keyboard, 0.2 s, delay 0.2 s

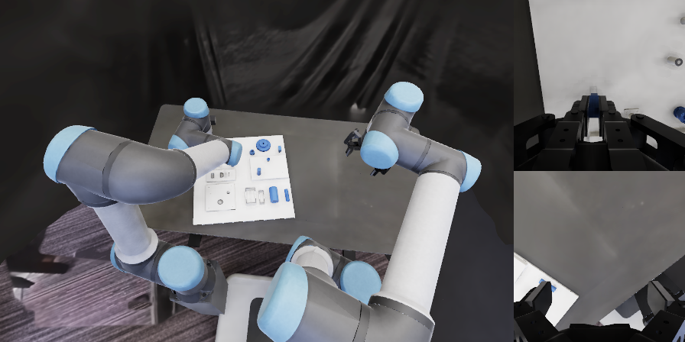R 326 774 459, -2 100 0, 67 1 -74, 85. L -186 1025 638, 0 100 0, 100 0 3, 9. Camera 1080, 1 87 48, 100 -1 0

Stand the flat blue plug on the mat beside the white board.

L> a16 s16 x9
